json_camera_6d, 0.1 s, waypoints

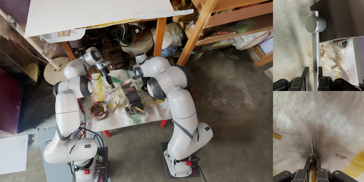R 114 15 1372, 25 79 56, 85 -45 26, 13. L -194 -36 1374, 48 86 18, 6 17 -98, 19. Camera 1212, -1 -50 -87
{"right": {"position": [0.114, 0.015, 1.372], "rotation": [-0.456, -0.409, 0.790, 0.854, -0.452, 0.258], "gripper": 0.013}, "left": {"position": [-0.194, -0.036, 1.374], "rotation": [0.875, -0.484, -0.034, 0.056, 0.169, -0.984], "gripper": 0.019}}

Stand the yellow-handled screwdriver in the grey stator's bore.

{"right": {"position": [0.114, 0.016, 1.370], "rotation": [-0.457, -0.405, 0.792, 0.852, -0.454, 0.260], "gripper": 0.000}, "left": {"position": [-0.211, -0.063, 1.348], "rotation": [0.875, -0.483, -0.030, 0.053, 0.158, -0.986], "gripper": 0.020}}
